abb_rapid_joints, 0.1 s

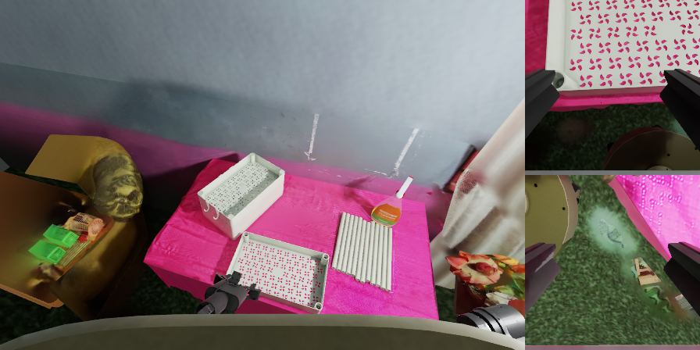R joints -115 60 89 -111 27 83 -22, 241 -413 73, 0 0 -100, 54 -84 0, 78. L joints -71 -115 128 -76 49 45 -29, 453 72 99, 54 -20 -82, -34 -94 0, 78. Torso joints 402. Base. Camera 118 1 977, 69 0 -72, 0 -100 0
T_ROB_R: MoveAbsJ [-114.9,60.0,88.6,-110.6,26.8,82.5,-21.5], vmax, fine, tool0;
T_ROB_R: g_MoveTo 77.6;
T_ROB_L: MoveAbsJ [-70.9,-115.5,127.7,-75.9,49.2,45.3,-29.3], vmax, fine, tool0;
T_ROB_L: g_MoveTo 77.6;
Set_torso [402.0];
Set_base [0.0,0.0,0.0];

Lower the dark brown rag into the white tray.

Set_base [9.7,4.1,0.3];
